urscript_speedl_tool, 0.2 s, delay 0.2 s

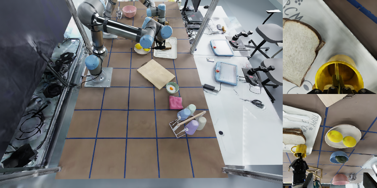R 123 705 943, -13 71 69, -98 -1 -18, 81. L 250 940 1321, 14 98 -15, -63 21 74, 4. Camera 1010, 0 87 49, 100 -1 0

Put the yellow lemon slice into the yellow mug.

speedl(in_tool([0.000, 0.000, 0.000, 0.00, 0.00, 0.00]), a=5) # right
rq_move(22) # right
speedl(in_tool([0.000, -0.013, -0.063, 0.00, 0.00, 0.00]), a=5) # left
rq_move(191) # left
